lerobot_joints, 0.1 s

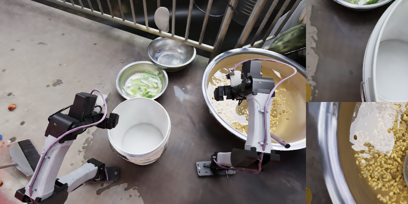R joints -12 77 97 -83 -5 -12, 276 -354 229, 45 0 -89, 2 -100 1, 94. L joints -26 58 83 -80 -3 -8, 198 223 237, 54 -21 -81, -31 -95 4, 94. Camera -146 8 896, 52 0 -85, -5 -100 -3
{"right_j1.pos": -12.0, "right_j2.pos": 77.4, "right_j3.pos": 96.6, "right_j4.pos": -82.9, "right_j5.pos": -5.3, "right_j6.pos": -12.0, "right_grip.pos": 100, "left_j1.pos": -26.4, "left_j2.pos": 58.3, "left_j3.pos": 83.4, "left_j4.pos": -79.7, "left_j5.pos": -3.2, "left_j6.pos": -7.9, "left_grip.pos": 100}

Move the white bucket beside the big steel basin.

{"right_j1.pos": -12.0, "right_j2.pos": 77.4, "right_j3.pos": 96.6, "right_j4.pos": -82.9, "right_j5.pos": -5.3, "right_j6.pos": -12.0, "right_grip.pos": 100, "left_j1.pos": -29.6, "left_j2.pos": 56.3, "left_j3.pos": 82.8, "left_j4.pos": -78.6, "left_j5.pos": -5.0, "left_j6.pos": -10.6, "left_grip.pos": 100}
